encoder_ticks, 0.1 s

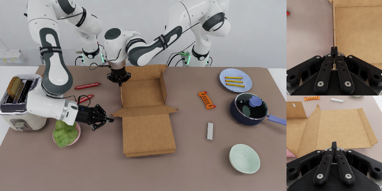R joints -24 33 32 -94 47 115 -113, 658 -173 144, -6 84 -54, 100 7 0, 0. L joints -23 36 -46 -87 26 110 107, 401 -153 95, -2 0 -100, -7 100 0, 4. Camera 1052 -32 900, -58 1 -81, 0 100 2
1771,2419,2410,975,2582,3354,766,0,1789,2458,1525,1062,2339,3305,3261,4

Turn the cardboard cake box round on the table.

1771,2419,2410,975,2582,3354,766,0,1792,2466,1531,1069,2353,3309,3272,0
